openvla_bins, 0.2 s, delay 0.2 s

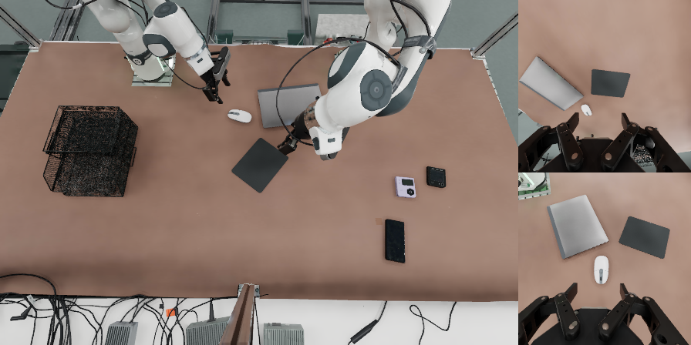R -141 -323 933, 37 40 84, -29 91 -30, 88. L 88 -114 725, -34 10 94, -52 81 -27, 87. Camera 931, 0 -32 -95

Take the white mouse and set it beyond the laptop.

done
